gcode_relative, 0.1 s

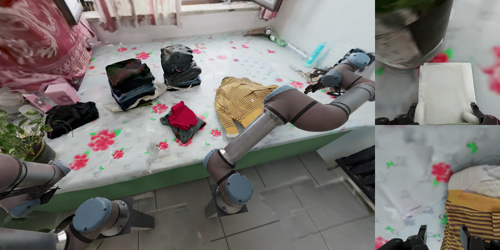R 530 -1025 223, 36 -12 -92, -2 99 -13, 51. L 241 697 35, 37 17 -91, 25 -96 -8, 74. Camera -110 -63 844, 61 -9 -79, -15 -99 0

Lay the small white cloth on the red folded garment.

T1 G91 G1 X0.0 Y0.0 Z0.0 A0.0 B0.0 C0.0 S50.9
T2 G91 G1 X0.1 Y-0.5 Z0.0 A0.3 B0.0 C0.0 S33.6
